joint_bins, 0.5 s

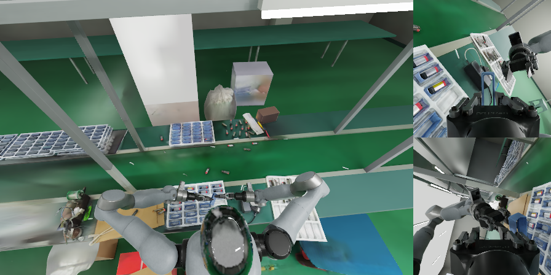R joints -153 -39 56 107 133 3 -60, 315 -30 231, 10 99 2, 24 -1 -97, 37. L joints -30 -34 112 -108 -112 8 35, 323 2 174, -6 -92 -39, -57 -29 77, 26. Camera -65 42 1298, 64 -4 -77, -9 -100 -3

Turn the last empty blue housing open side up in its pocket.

131 123 122 128 132 131 125 95 160 155 118 130 104 117 167 48
